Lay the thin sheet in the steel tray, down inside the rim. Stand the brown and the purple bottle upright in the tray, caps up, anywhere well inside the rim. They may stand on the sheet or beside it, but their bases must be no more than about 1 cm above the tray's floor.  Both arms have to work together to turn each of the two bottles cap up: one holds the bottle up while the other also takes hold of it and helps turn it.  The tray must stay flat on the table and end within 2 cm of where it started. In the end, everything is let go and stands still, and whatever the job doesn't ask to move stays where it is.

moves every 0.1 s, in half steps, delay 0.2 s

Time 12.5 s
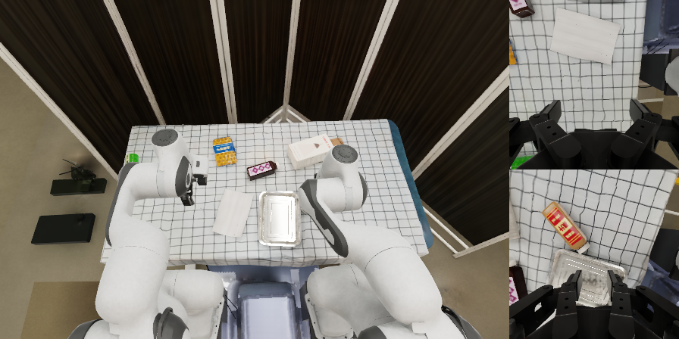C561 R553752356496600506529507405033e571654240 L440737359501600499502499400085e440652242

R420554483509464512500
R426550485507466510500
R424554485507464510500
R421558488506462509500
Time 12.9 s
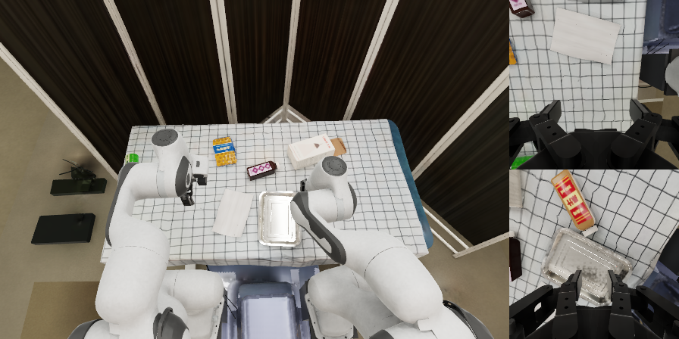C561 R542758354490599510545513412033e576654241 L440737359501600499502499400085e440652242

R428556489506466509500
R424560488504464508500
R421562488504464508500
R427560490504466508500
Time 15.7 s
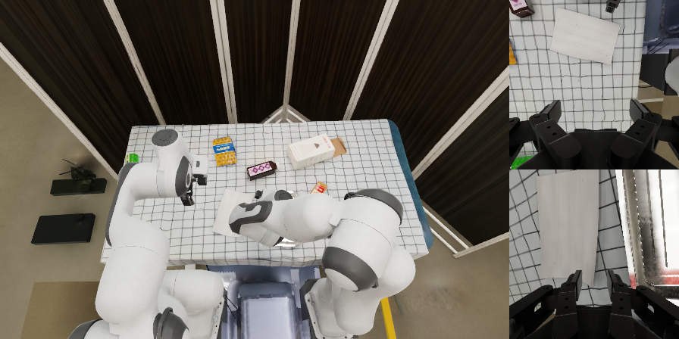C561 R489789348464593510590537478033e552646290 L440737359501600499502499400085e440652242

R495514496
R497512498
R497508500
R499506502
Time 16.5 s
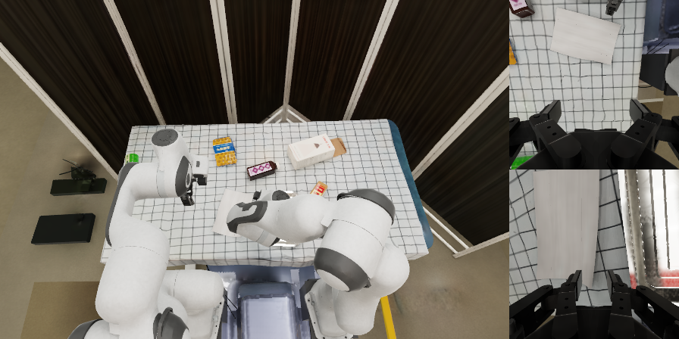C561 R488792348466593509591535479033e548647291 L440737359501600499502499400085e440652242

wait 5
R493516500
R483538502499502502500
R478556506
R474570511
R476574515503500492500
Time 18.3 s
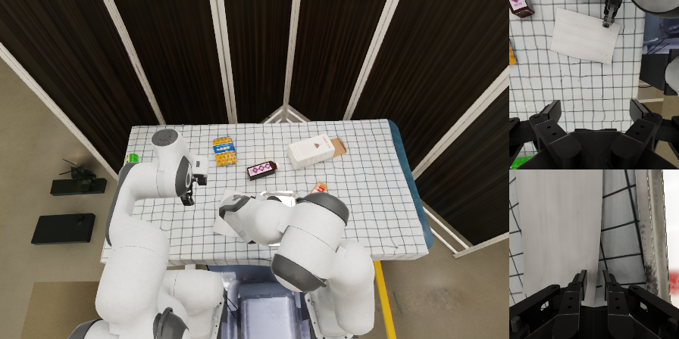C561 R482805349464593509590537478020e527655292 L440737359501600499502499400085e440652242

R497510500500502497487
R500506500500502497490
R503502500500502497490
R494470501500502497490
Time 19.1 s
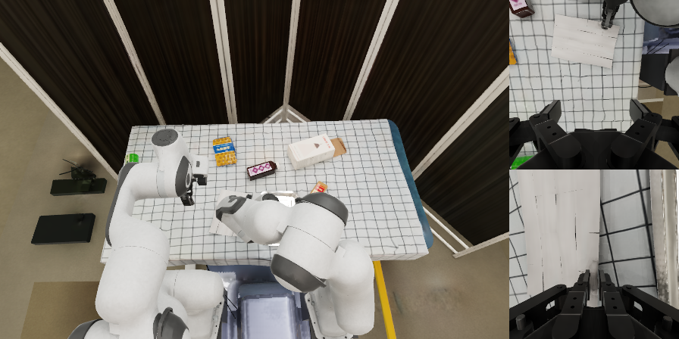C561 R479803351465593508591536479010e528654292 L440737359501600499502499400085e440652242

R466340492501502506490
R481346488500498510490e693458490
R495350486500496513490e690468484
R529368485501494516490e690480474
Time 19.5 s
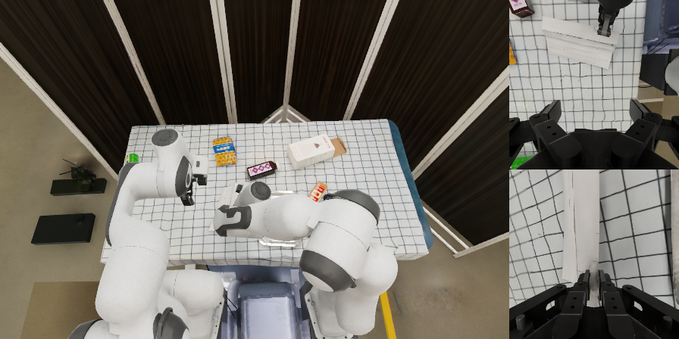C561 R472786353466594508592534481010e544648291 L440737359501600499502499400085e440652242

R560392480500492517490
R589432472499492514490
R605464464499492512490
R605482461500490510490
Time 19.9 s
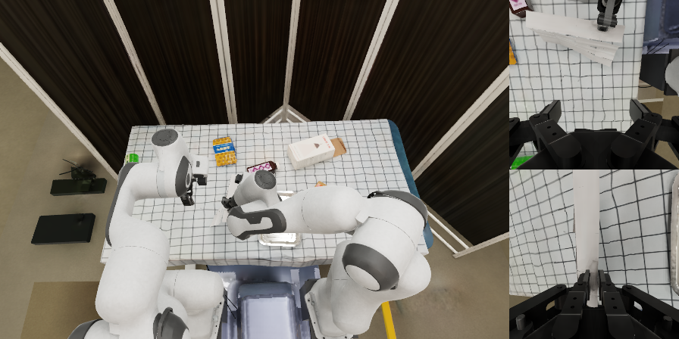C561 R473768355461592507590540485010e565645289 L440737359501600499502499400085e440652242

R606492462502488511490
R607492465502488511490
R603492467503488510490
R579490472503490510490
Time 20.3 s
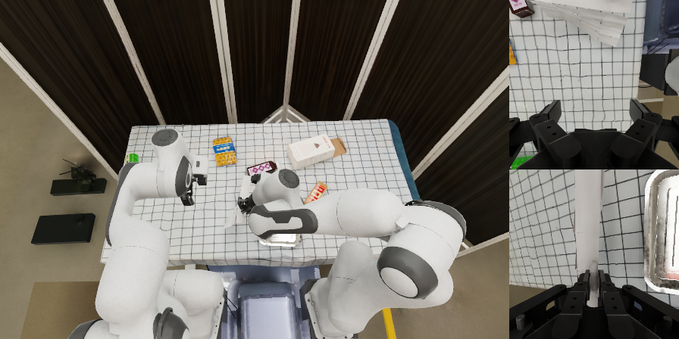C561 R488767352457590505589543488010e582646284 L440737359501600499502499400085e440652242

R566490472504492508490
R556492475504492508490
R552494477504494505490
R547496481504494505490
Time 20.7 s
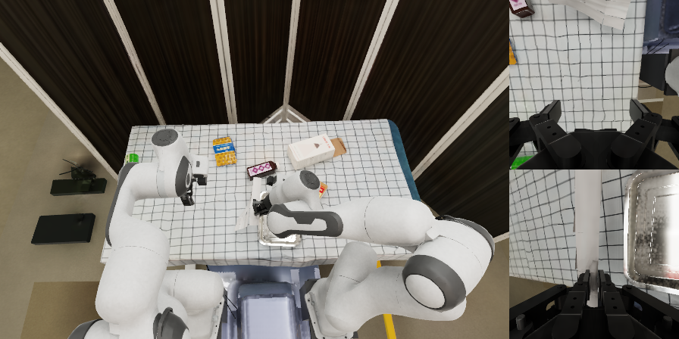C561 R499766350454589503588546491010e594649278 L440737359501600499502499400085e440652242

R542496484504494505490
R535496487504496505490
R531496486e504510445
R530496487
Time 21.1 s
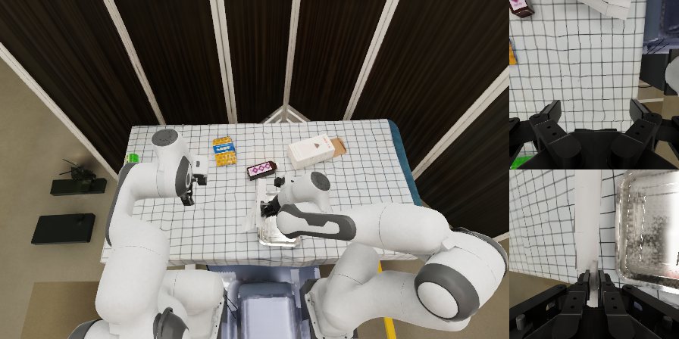C561 R506766348451587502587549493010e598651271 L440737359501600499502499400085e440652242

R528498489504498501490e460494430
R530502490e458494436
R525506494
R521506496e483500472
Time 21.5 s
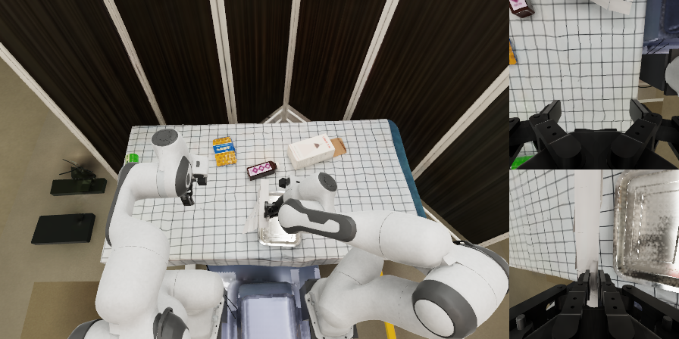C561 R508765347449586502586551494010e596651265 L440737359501600499502499400085e440652242

R515508496e497502488
R511508496
R511506496
R511506496
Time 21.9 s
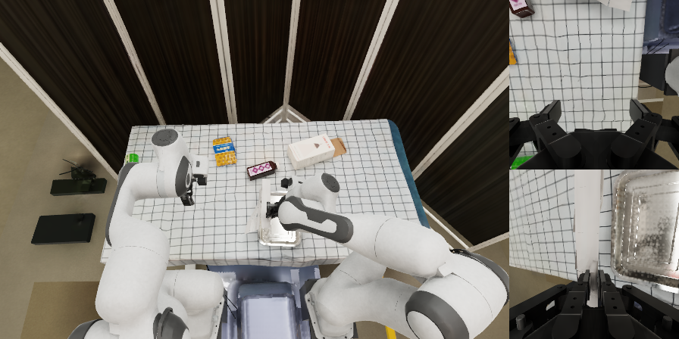C561 R509765347449586502586551495010e593651261 L440737359501600499502499400085e440652242

R511506496
R507504498
R504500498e507504498
Re512504501
hold
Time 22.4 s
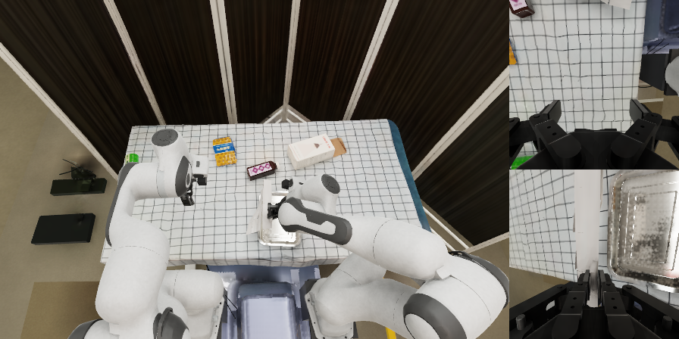C561 R511766346450587503587550495010e592651260 L440737359501600499502499400085e440652242

hold
hold
hold
hold
hold
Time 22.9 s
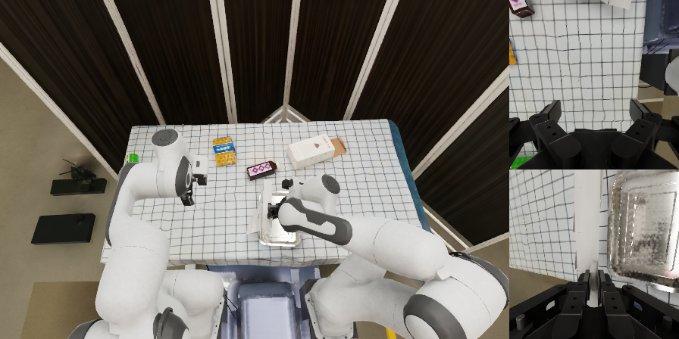C561 R511766346450587503587550495010e592651259 L440737359501600499502499400085e440652242

hold
hold
hold
R503526500 L520516517500498500500
R506548499 L538530536500494500500
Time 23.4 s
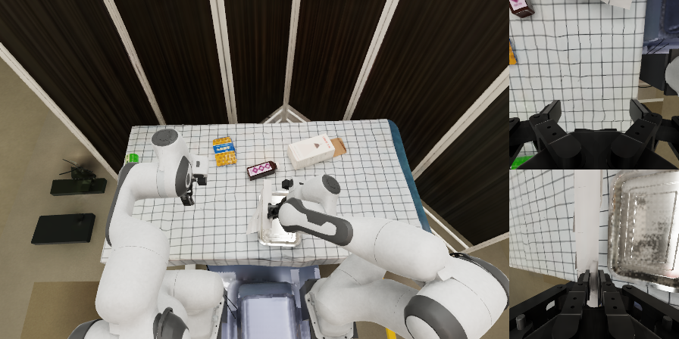C561 R511766346450587503586550495010e592651259 L440737359501600499502499400085e441652242

R510572500 L556546552500492500500
R530584507 L570556560498492499500
R544588508503498492490 L575560567498490499500
R555586507502498491490 L575560569498490499500
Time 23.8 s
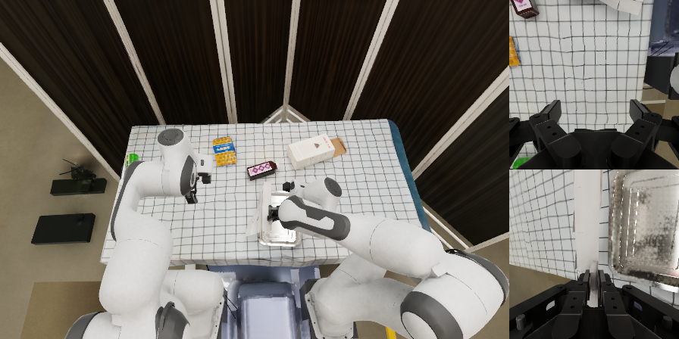C561 R511770345447585502585553494010e589650262 L443740363500600500504500400085e441650246

R567582508503500492490 L574558571498490499500
R576578509503500492490 L573556570497490498500
R581578509503500492490 L573556570498490496500
R581578506503500492490 L574556571498488496500
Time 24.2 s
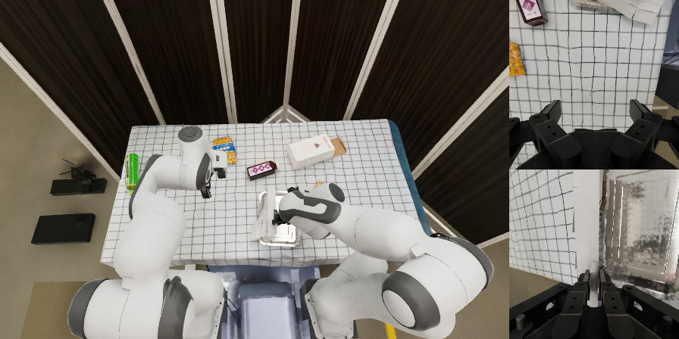C561 R518781344447585501585553495010e582646270 L454749373499600500508500400085e442646260

R576578505503500492490 L575556569500488497500
R575576504502500491490 L575558569500488497500
R570576507503500490490 L575558569500490497500
R564576511503500490490 L575558569498490499500
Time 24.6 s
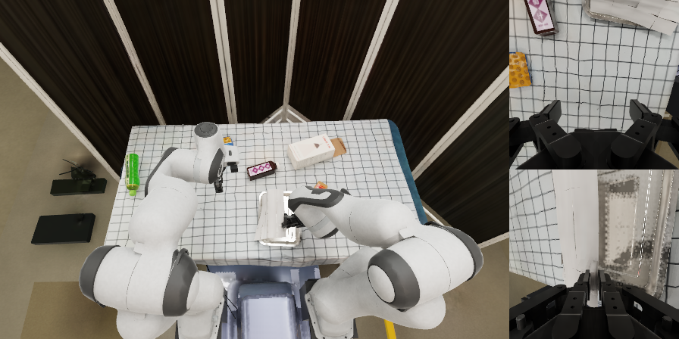C561 R527789344446584502584554495010e578645277 L462756380500600500512500401085e444644273

R560576513502500491490 L573558570498490499500
R542560514500498490490 L571558571498490499500
R525544516499496492490 L569560572500490500500
R512528517499496492490 L567560573499490502500
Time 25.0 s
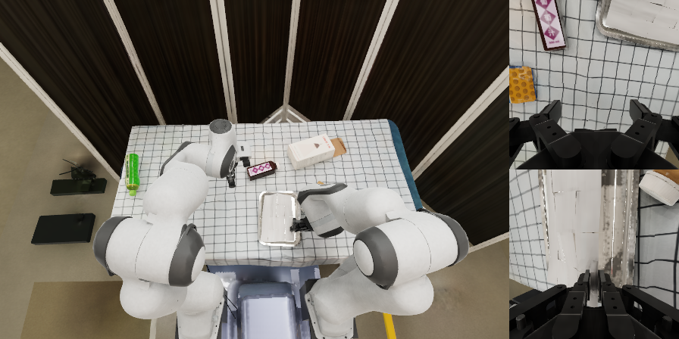C561 R536798343447585504585553495010e572645286 L474764390501600500518500402085e446645289

R505518516499498494490 L569562572499490502500
R502514514 L570562573500490500500
R502514511 L572562574502492501500
R501514508 L572562574502492501500
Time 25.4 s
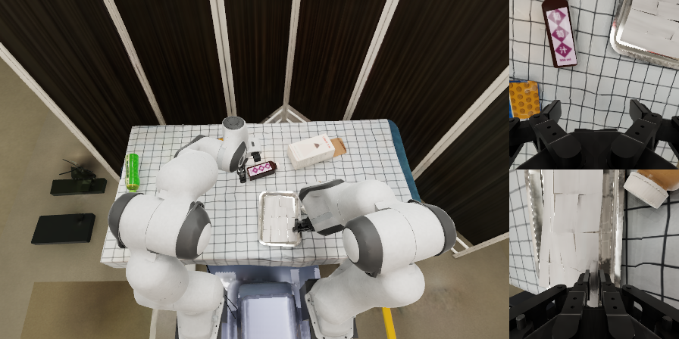C561 R537800344449586503586551495010e568645291 L483772398501600499522499403085e448649302

R504512505 L572562574502490501500
R503508502 L568558569500490500500
R502504501 L551546556500492500500
L543542550502494501500
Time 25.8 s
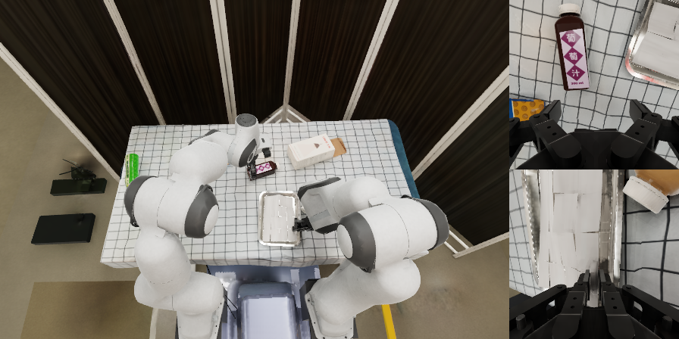C561 R538801345450587502587550495010e566645293 L491778406500600499526499403085e450654313

L533536545
R498496499 L531530541502494501500
R498496499 L528528536
R498496499 L523524532
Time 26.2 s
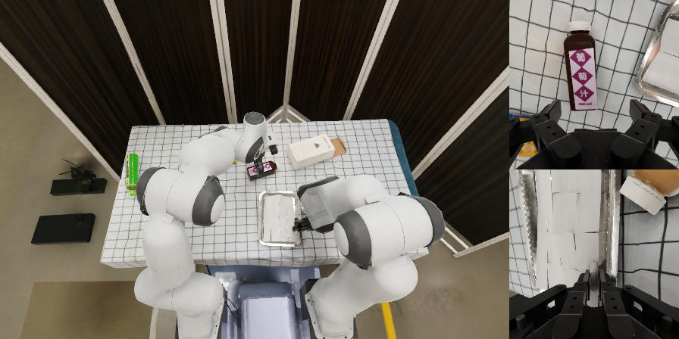C561 R538802345451587502587549495010e565646295 L497784412501600499528499404085e453659322

R498496499 L518522529
R498496499 L515520524
R498496499 L513518522502496504500
R498496499 L513518520
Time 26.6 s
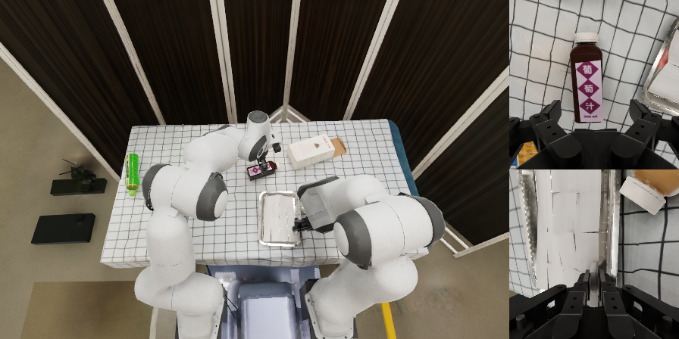C561 R538802345451587502587549495010e565646295 L501787416502600499530499404085e454662326

R498496499 L513516520
R498496499 L511514516
R498496499 L506512512
L501510508
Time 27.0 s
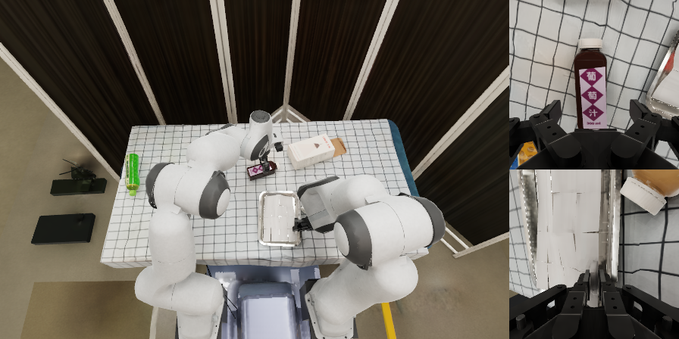C561 R538802345450587502587550495010e565645294 L503788417501600500531499405085e455664327

R501498496 L500508507
R501500496 L498506506
R502500497 L499504504
L500504503
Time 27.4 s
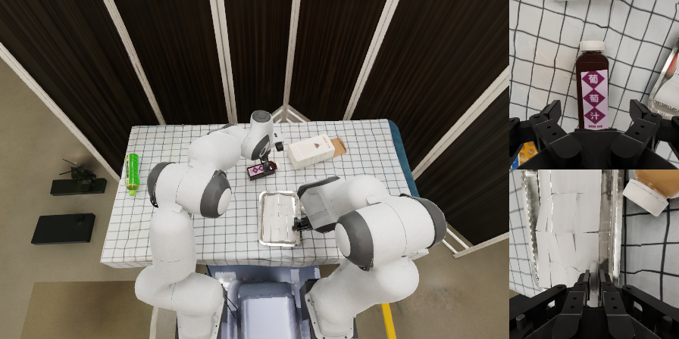C561 R537801345450587503586550496010e566645294 L503789418501600500531500405085e456664328

hold
hold
hold
hold
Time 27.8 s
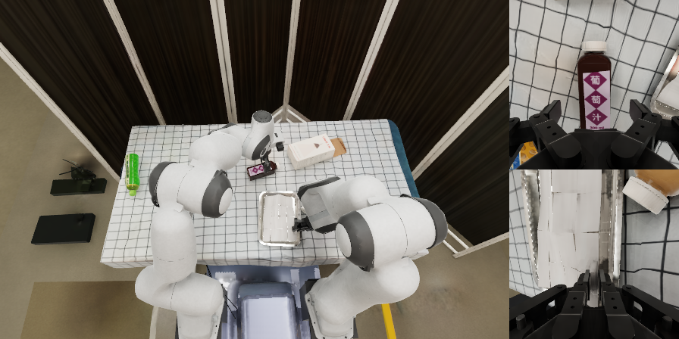C561 R537801345450586503586550495010e566645294 L503789419500600500531500405085e456665329

hold
R497498500500500500515 L499528502
R493494500500500500515 L498558503
R490494500500500500514 L498566506
R490494500500500500506 L503580510
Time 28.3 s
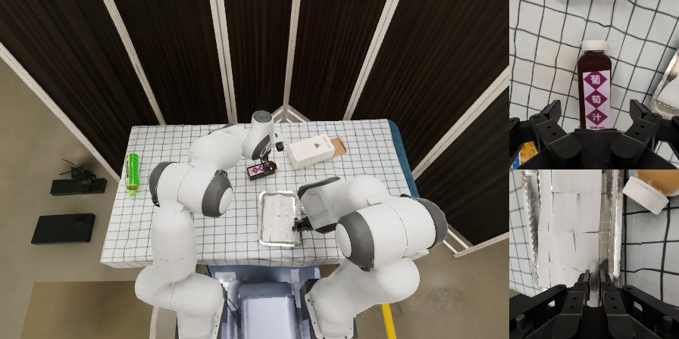C561 R537801345450586503586550495019e566645293 L503791418499600499531500405085e457666330

R491496498 L506586512
R496470509 L507574510
R502444521 L507562510
R505432529 L507542510
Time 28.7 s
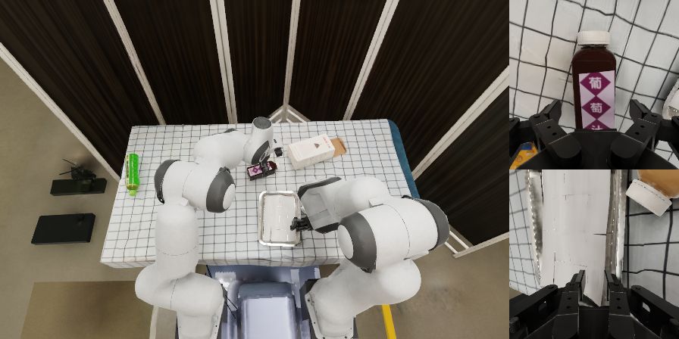C561 R537800345449586503586551496025e568645292 L502801418498600498531499405085e458670334

R503418542494512505500 L507522510505502496460
R499414547482522511500 L507508510505502496460
R496436532482518511500 L507500510505502496460
R490444543475520514540 L506498509504500498460
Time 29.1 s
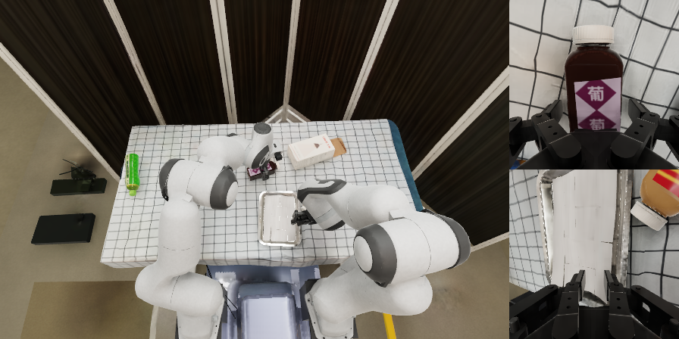C561 R537791350449586499586551492025e575645283 L502809418499600498531499405073e459674337

R484452551469522514540 L504500508504500498460
R480452563461526515540 L504500505504500498460
R483454572458526516540 L504502505502500497460
R487458578454526515539 L502502504502500497460
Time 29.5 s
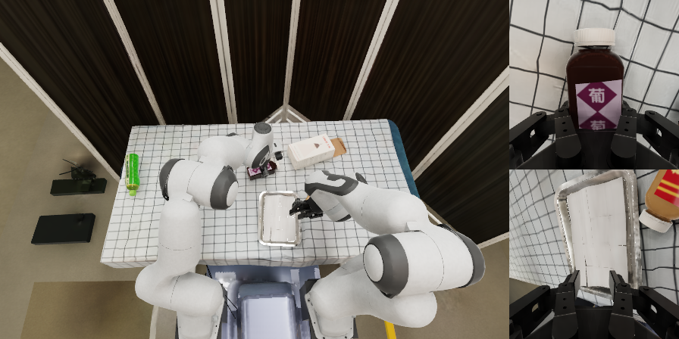C561 R535782355442581497580556478042e577645279 L502808419499600499531499405046e459674337

R488464579454526515530 L503502502502500497460
R487466580452526514521 L502482501
R484468584452528517512 L501460498
R483470580455526516500 L498430496
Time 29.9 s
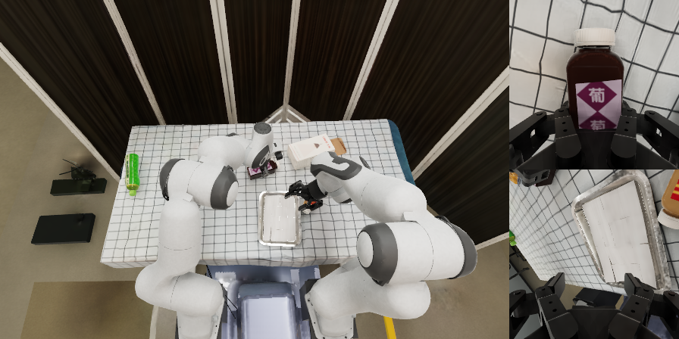C561 R532773364433573490569557456078e575645284 L503808420499600500531500405045e459674337

R482472577459524514500 L496402492
R485480566466520512500 L496390489
R483480562468518513500 L491376476495506496490
R481480561468518513500 L486374462496510492490
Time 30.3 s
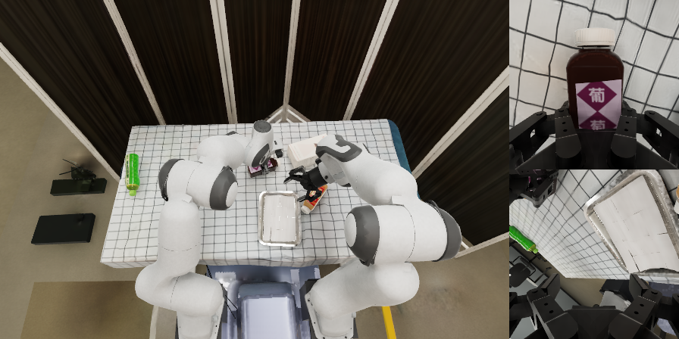C561 R530766373425565486557552436085e571645293 L503804422500600502531502405045e458673336

R481478561469518514500 L481376453494514488490
R482478564469520514500 L473378442495516486490
R481476566469520514500 L470380437495518484490
R482478564469518514500 L471382435498520483490
